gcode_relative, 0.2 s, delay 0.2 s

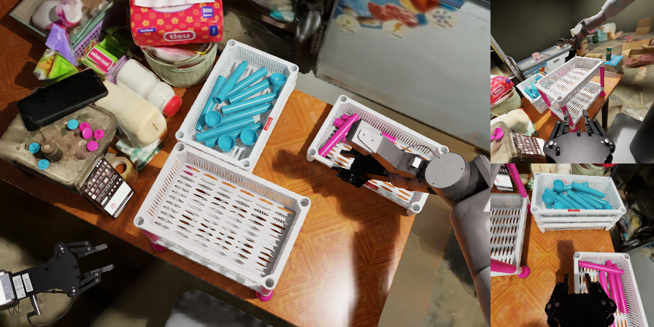R 557 -23 104, 11 66 -74, 99 -8 8, 33. L 174 281 228, 71 -65 -25, -70 -69 -18, 28. Camera 172 17 1018, 30 14 -94, 43 -90 0

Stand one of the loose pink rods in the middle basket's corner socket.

T1 G91 G1 X1.8 Y-0.8 Z-6.2 A-0.3 B-0.6 C-0.3 S33.6
T2 G91 G1 X0.0 Y0.0 Z0.0 A0.0 B0.0 C0.0 S27.4
